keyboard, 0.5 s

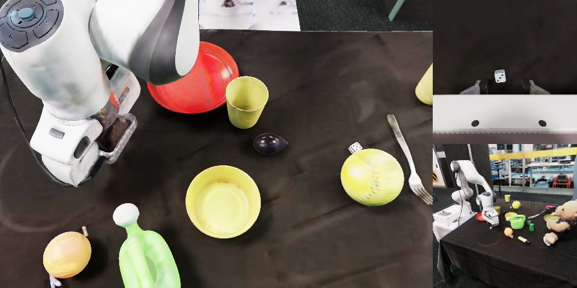R -186 495 254, -2 100 2, 38 -1 92, 49. Camera 533, 0 89 45, 100 0 0

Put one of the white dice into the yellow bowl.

> r1 x1
